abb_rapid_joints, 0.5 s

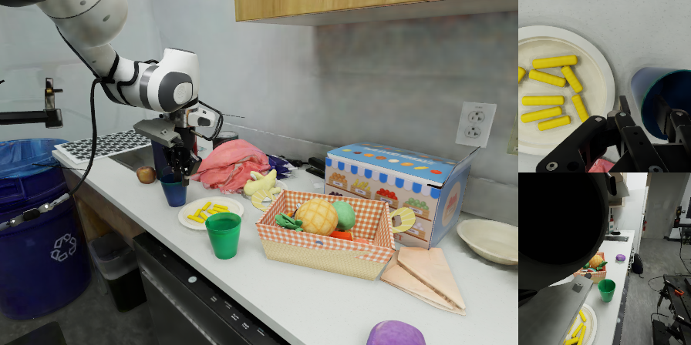R joints 21 31 12 -100 4 132 19, 560 376 90, -6 15 -99, -17 97 16, 30. Camera 189 -360 432, 62 68 -38, 73 -68 -3
MoveAbsJ [21.1,30.6,11.8,-99.8,3.6,132.2,18.8], vmax, fine, tool0;
g_MoveTo 30.3;

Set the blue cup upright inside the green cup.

MoveAbsJ [21.6,31.1,11.6,-100.2,3.1,134.8,19.3], vmax, fine, tool0;
g_MoveTo 30.0;
